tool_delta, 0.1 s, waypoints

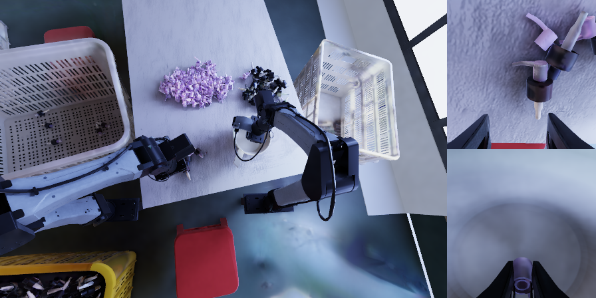R 211 711 265, -14 99 3, 20 0 98, 15. L -86 660 107, 12 99 5, 90 -13 41, 44. Camera 1157, 13 95 27, 99 -14 0

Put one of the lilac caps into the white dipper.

R499500501500500500485 L487523503496499500501
